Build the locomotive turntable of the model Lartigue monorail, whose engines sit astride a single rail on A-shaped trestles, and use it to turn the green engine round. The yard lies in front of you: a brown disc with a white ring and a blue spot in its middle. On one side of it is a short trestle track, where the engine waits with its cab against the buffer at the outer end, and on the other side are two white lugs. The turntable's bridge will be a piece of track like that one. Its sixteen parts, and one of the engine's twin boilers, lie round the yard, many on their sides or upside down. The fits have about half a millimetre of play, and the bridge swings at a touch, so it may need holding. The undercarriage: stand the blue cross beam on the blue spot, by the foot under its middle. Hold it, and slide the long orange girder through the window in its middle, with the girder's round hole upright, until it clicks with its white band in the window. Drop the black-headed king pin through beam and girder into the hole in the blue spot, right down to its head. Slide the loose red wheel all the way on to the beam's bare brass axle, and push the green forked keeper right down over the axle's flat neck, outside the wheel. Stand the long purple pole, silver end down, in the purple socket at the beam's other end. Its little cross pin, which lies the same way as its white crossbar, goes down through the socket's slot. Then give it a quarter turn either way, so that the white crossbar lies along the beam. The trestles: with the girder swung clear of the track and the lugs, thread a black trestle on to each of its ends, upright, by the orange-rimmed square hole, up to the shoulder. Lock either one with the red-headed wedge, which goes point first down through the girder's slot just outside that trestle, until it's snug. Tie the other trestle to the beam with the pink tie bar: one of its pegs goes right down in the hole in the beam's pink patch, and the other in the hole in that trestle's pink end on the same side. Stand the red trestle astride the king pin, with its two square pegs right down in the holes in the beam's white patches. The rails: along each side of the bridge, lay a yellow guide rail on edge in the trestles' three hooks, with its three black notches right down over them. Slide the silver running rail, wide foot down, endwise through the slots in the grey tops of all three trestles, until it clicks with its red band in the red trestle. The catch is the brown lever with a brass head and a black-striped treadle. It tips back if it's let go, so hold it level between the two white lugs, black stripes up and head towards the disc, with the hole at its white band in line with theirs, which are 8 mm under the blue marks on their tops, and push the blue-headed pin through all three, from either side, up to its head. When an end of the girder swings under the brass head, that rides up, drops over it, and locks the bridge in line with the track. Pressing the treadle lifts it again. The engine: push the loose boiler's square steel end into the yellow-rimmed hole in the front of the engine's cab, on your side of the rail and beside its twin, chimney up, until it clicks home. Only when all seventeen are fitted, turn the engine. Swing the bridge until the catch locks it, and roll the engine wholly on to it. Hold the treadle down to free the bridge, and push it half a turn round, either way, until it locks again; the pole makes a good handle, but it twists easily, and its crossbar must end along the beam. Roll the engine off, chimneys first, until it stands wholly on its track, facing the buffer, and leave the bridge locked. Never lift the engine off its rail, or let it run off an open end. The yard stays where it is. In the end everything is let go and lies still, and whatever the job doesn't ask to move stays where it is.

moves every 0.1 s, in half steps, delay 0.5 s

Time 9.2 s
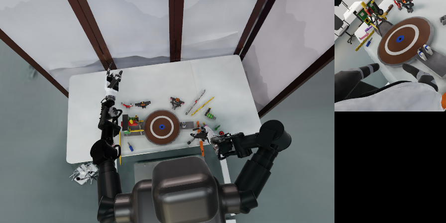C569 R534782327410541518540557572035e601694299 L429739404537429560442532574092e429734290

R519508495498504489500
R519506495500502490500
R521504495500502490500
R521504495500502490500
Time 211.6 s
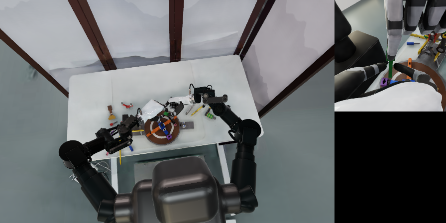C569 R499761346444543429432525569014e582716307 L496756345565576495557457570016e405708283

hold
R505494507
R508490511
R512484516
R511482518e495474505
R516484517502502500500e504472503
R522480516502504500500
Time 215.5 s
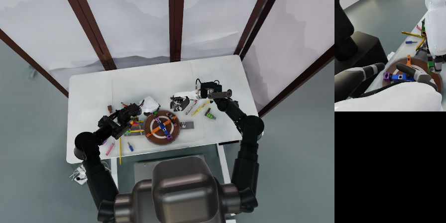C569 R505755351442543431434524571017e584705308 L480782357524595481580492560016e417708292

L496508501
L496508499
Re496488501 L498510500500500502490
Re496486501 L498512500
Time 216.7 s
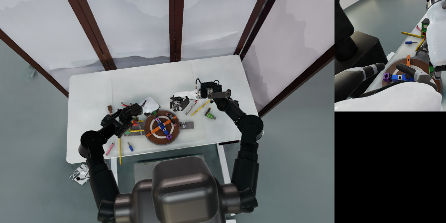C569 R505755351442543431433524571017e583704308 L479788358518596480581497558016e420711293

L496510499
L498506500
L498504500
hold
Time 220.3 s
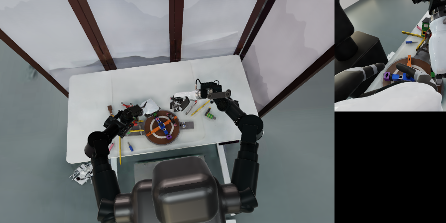C569 R505756351442543431434524571018e583703308 L478797359517596479582498556016e424717294

L503504494
L503504492
L503504492
L501506494
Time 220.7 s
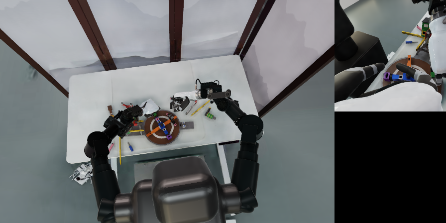C569 R505756351442543431434524571018e583703308 L478797359517596479582498557016e424717294

L501508496
L501508496
L501506496
L499506494
L499506494
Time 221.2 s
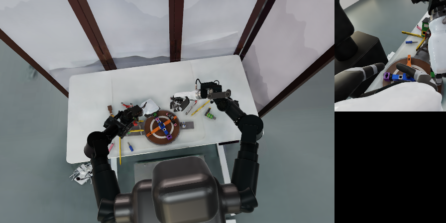C569 R505756351442543431434524571018e583703308 L478797359517596480582498557016e424717294

L499506494
L499506494
L499506494
L499506494
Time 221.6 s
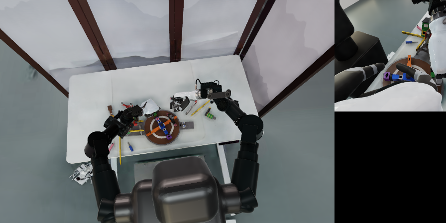C569 R505756351442543431434524571018e583703308 L478797359517596480582497557016e424717294

L499506494
L499506494
L499506494
L499506494
L499506494
L498504498492504499490
L500500502487506494490
L499500506483504491490
L499502506483502491490
L499502506491500494490
L499500506494500497490
L500498500506500503490
L504498499516500511490
L501496494518500513490
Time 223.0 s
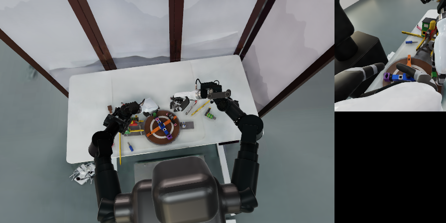C569 R505756351442543431434524571018e583703308 L477797359521593469584499554016e428719295

L499496494516500511490
L498496498509500506490
L498496500
L500496502
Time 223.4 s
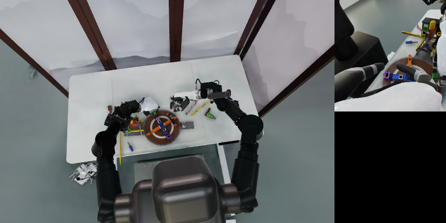C569 R505756351442543431434524571018e583703308 L478797360521593470584498554016e429720295

hold
L500496502
L500496502
hold
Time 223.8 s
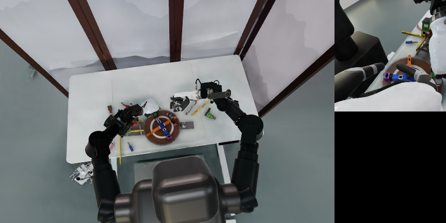C569 R505756351442543431434524571018e583703308 L478797359516596478584498555016e425717294

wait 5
L500502500
L500504500
L500504500500498500490
L500506500500496498490
L500506498
L501504496
L501504496
L500504498
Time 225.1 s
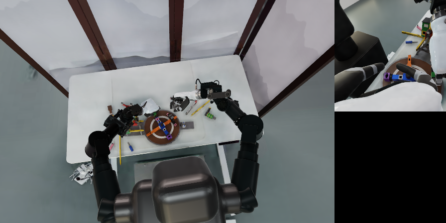C569 R505756351442543431434524571018e583703308 L478796360516597479584498555016e425716294

L500504498
L500504498
L500502498
hold
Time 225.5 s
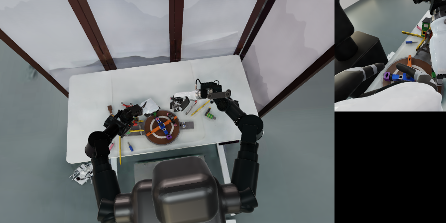C569 R505756351442543431434524571018e583703308 L478797360516597480583498556016e424717294

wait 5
L501502496500502500490
L503504496500504500490
L503504496
L503502496
L503502494
L503502494
L503502494
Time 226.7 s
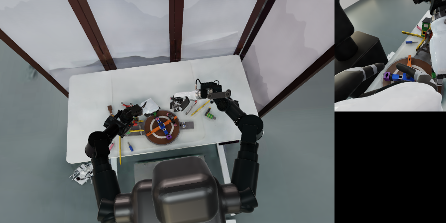C569 R505756351442543431434524571018e583703308 L478797360517596480583497556016e424717294

L503502492
L503502492
L503502492
L505502493
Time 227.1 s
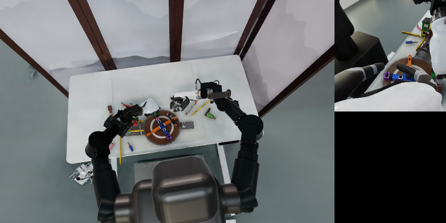C569 R505756351442543431434524571018e583703308 L478797360517596480583497555016e425717294

L506502491
L506502491
L506502491
L506502491
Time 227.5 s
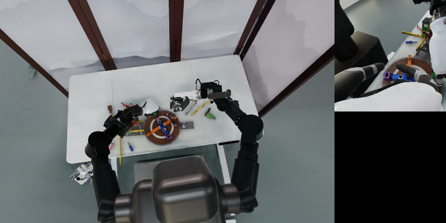C569 R505756351442543431434524571018e583703308 L478797360517597480583497556016e424717294

L506502491
L506502491
L506502491
L503504494
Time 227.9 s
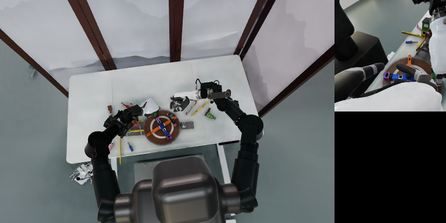C569 R505756351442543431434524571018e583703308 L478797360517597480583497556016e424717294

L501506496
L501506496
L501506496
L501506496
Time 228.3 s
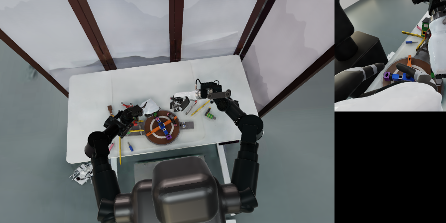C569 R505756351442543431434524571018e583703308 L478797359517597480583497556016e424717294

L501506496
L499506494
L499506494
L499506494
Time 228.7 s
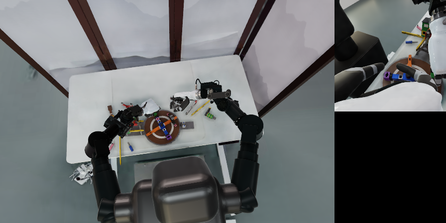C569 R505756351442543431434524571018e583703308 L479797359517596480584497555016e424717294

L499506494
L499506494
L499506494
L499506494
L499506496
L499506496
L498502498492504497490
L500500502485506493490
L499500506483504491490
L499502506483502491490
L499502506489500494490
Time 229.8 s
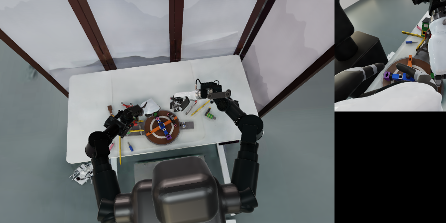C569 R505756351442543431434524571018e583703308 L479797359517596480584496555016e425717294

L501500506
L502498502508500503490
L502498498517500509490
L499496496518500513490
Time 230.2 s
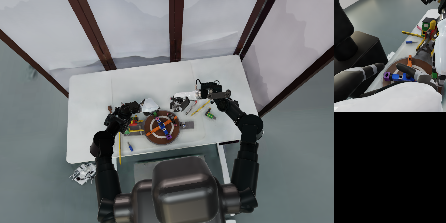C569 R505756351442543431434524571018e583703308 L478797360521593469585498553016e429720295

L497494495516500513490
L496496497509502506490
L496496499
L498496502
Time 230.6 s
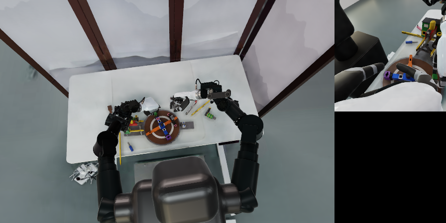C569 R505756351442543431434524571018e583703308 L479797360522593470585497553016e431721296

L499496504
L499496504
L499496504
L499496504
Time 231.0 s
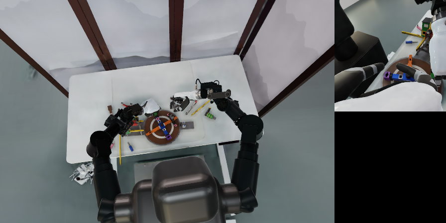C569 R505756351442543431434524571018e583703308 L479797359516596478585498552016e426717295

L499496504
L499496504
L500496502
L500498502
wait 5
L500502500502498500490
L500504500
L498506498
L498504500
hold
hold
hold
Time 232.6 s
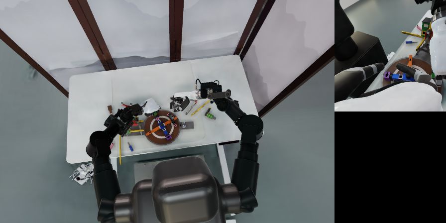C569 R505756351442543431434524571018e583703308 L479796360516596479585497553016e426717295

hold
L500504498
L502504498
L503502496
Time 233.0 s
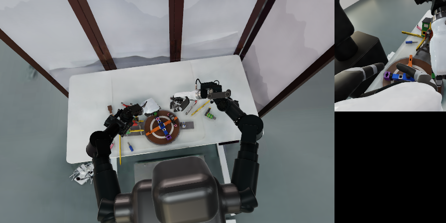C569 R505756351442543431434524571018e583703308 L479797360516596479585497553016e426717295

L501502496
L501502496
L501502494
L501502494
L503502494
L503502494
L503502494
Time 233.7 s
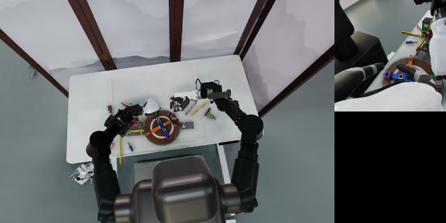C569 R505756351442543431434524571018e583703308 L479797360516597480585497553016e426717295

L503502494
L505502495
L505502493
L505502493
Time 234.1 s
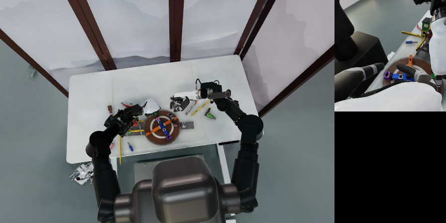C569 R505756351442543431434524571018e583703308 L479797360516597480585497553016e425717295

L505502493
L503502492
L503502492
L505502493
L505502493
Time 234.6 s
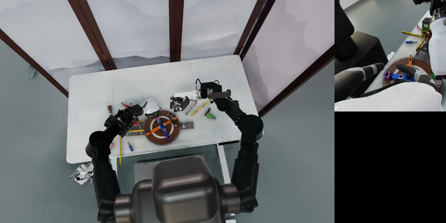C569 R505756351442543431434524571018e583703308 L479797360516597480584497553016e425717295

L505502493
L503504496
L500506500
L500506498
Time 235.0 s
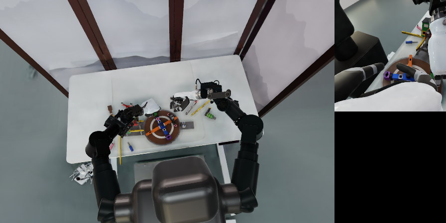C569 R505756351442543431434524571018e583703308 L479797359516597480584497553016e425717294

L498506498
L498506498
L498506498
L498506498
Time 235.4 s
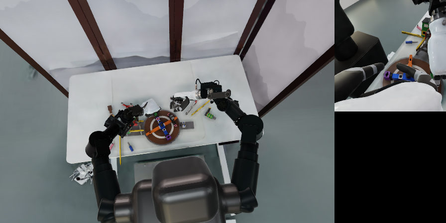C569 R505756351442543431434524571018e583703308 L479797359516597480585497553016e425717294

L499506496
L497506495
L497506495
L498506498
L498506498
L497506495
L497506495
L497506495
L497506495
L497506495
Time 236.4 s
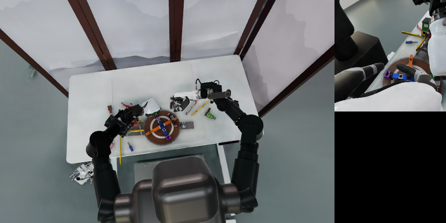C569 R505756351442543431434524571019e583703308 L480797359516597480585496553016e426717295

L498502500491504494490
L497500504485508492490
L499502508483504491490
L500502510483500491490
L501502508491500494490
L501502508496500497490
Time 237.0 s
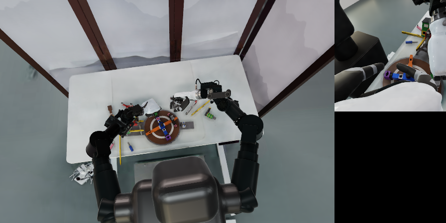C569 R505756351442543431434524571019e583703308 L479797359517596478585496552016e426718295

L500500502508498503490
L500498498517500509490
L495496495516500511490
L495496495516500511490
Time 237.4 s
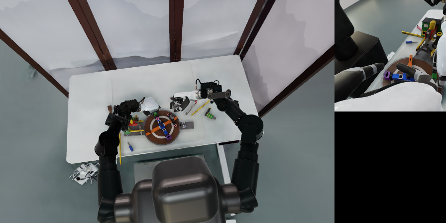C569 R505756351442543431434524571019e583703308 L479797360522592467587497550016e433722296

L496496499509500506490
L496496501
L497496504
L497496504
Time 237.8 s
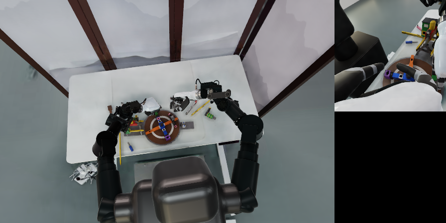C569 R505756351442543431434524571019e583703308 L480797360520594473587496550016e430720296

L497496504
L497496504
L499496504
L500498502
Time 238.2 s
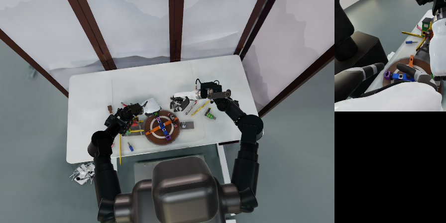C569 R505756351442543431434524571019e583703308 L479797360516596478587497549016e427718295

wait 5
L500502502
L500504502
L500506502500498500490
L500506498
L500504498
L500502498
hold
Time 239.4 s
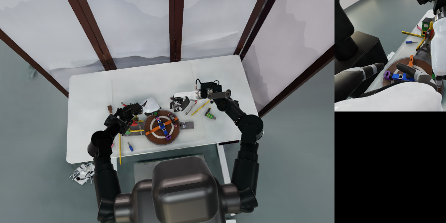C569 R505756351442543431434524571019e583703308 L479796360516596479587496550016e427718295

hold
hold
L502502498
L502504498498502500490
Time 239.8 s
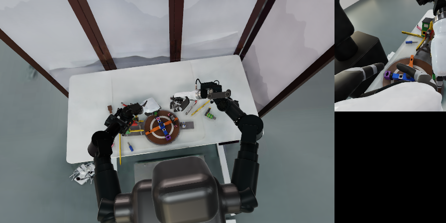C569 R505756351442543431434524571019e583703308 L479797361516596479586496550016e427718295

L503504496
L503502496
L503502494
L503502494
L501502494
L503502494
L503502494
L503502494
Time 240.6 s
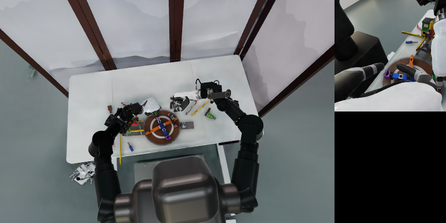C569 R505756351442543431434524571019e583703308 L479797361517596478587496550016e428718295

L503502494
L501502496
L501502496
L501502496
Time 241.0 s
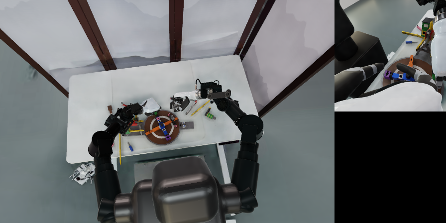C569 R505756351442543431434524571019e583703308 L479797360517596478586496550016e427718295

L501502496
L501502496
L501502496
L501502496
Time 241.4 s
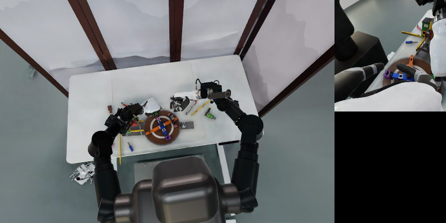C569 R505756351442543431434524571019e583703308 L480797360517596478587496550016e427718295

L501502496
L501502496
L501502496
L501502496
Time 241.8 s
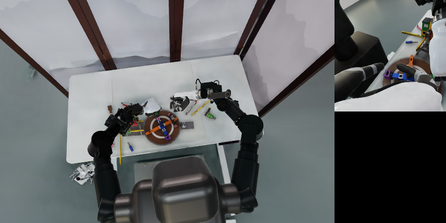C569 R505756351442543431434524571019e583703308 L480797360517596478587496550016e427718295

L501502496
hold
L500500502
L499502506
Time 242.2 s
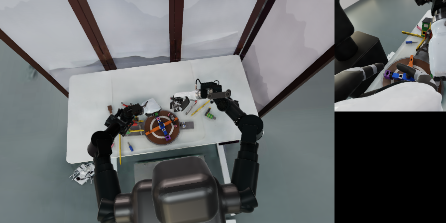C569 R505756351442543431434524571019e583703308 L480797359517596478587496550016e427718295

L499502504
hold
L499500504
L497500504
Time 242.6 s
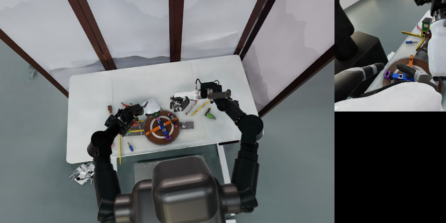C569 R505756351442543431434524571019e583703308 L480797359516596478587497550016e427718295

L497498504
L497498504
L499498504
hold
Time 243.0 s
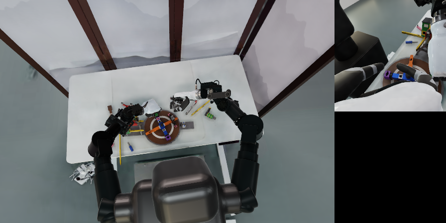C569 R505756351442543431434524571019e583703308 L480798359516596477587497549016e427719295

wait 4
L500504498
L501508496498500498490
L499510496
L500510498
L500506498
L500504498
hold
hold
